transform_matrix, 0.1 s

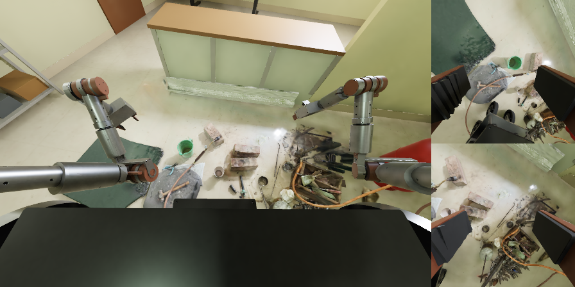R 654 -467 643, 36 0 -93, 31 -94 12, 72. L 588 441 649, 29 0 -96, 61 -77 19, 72. Base. Camera 154 -1 1230, 48 0 -88, 1 -100 1
right matrix: 0.878 0.310 0.365 0.654 0.334 -0.943 -0.002 -0.467 0.343 0.123 -0.931 0.643; gripper: 0.072
left matrix: 0.739 0.607 0.293 0.588 0.636 -0.772 -0.004 0.441 0.223 0.189 -0.956 0.649; gripper: 0.072
base: 0.000 0.000 0.000

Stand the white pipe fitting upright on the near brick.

right matrix: 0.925 0.076 0.372 0.691 0.094 -0.995 -0.029 -0.489 0.368 0.061 -0.928 0.628
left matrix: 0.740 0.606 0.292 0.588 0.635 -0.773 -0.003 0.441 0.224 0.188 -0.956 0.649
base: 0.000 0.000 0.001
